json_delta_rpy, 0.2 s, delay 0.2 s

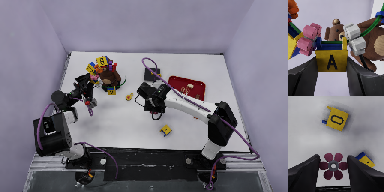R 247 -45 117, 45 -3 -89, -14 -99 -4, 44. L 369 280 222, 67 -74 7, -11 -19 -97, 43. Camera -172 12 949, 52 0 -86, -1 -100 0

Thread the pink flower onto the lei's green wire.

{"right": {"position": {"x": 27.6, "y": 23.5, "z": 34.9}, "rotation": {"roll": 4.9, "pitch": -3.3, "yaw": 11.0}, "grip": 0.38}, "left": {"grip": 0.00}}
